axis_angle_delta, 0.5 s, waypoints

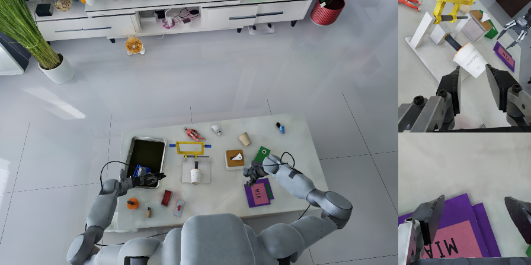R 358 -286 63, -5 26 -96, 96 -25 -11, 68. L 400 230 172, 24 -90 -37, -61 -44 66, 27. Camera 69 29 1474, 42 -2 -91, -7 -100 -1

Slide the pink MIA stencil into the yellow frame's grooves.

right position: -0.7 -5.1 -0.3; rotation: -0.54 0.13 0.83 17.3; gripper: 6.2
left position: 0.0 0.0 0.0; gripper: 2.7
